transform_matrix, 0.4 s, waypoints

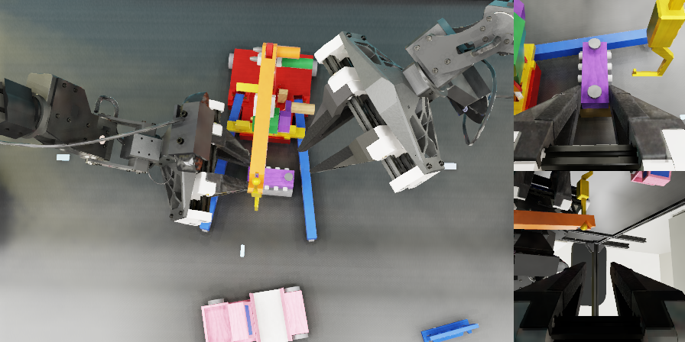R 28 -57 223, -36 65 -67, -88 -48 0, 20. L 53 12 48, -5 -86 -51, -100 6 0, 22. Camera -149 -10 780, 27 2 -96, 3 -100 -1
right matrix: 0.317 -0.879 -0.355 0.028 -0.591 -0.476 0.651 -0.057 -0.742 0.003 -0.671 0.223; gripper: 0.020
left matrix: -0.033 -0.998 -0.052 0.053 -0.506 0.061 -0.860 0.012 0.862 -0.002 -0.508 0.048; gripper: 0.022

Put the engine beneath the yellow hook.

right matrix: 0.318 -0.880 -0.354 0.028 -0.591 -0.476 0.652 -0.057 -0.741 0.002 -0.671 0.223; gripper: 0.021
left matrix: -0.034 -0.998 -0.055 0.050 -0.493 0.064 -0.868 0.010 0.870 -0.003 -0.494 0.051; gripper: 0.000
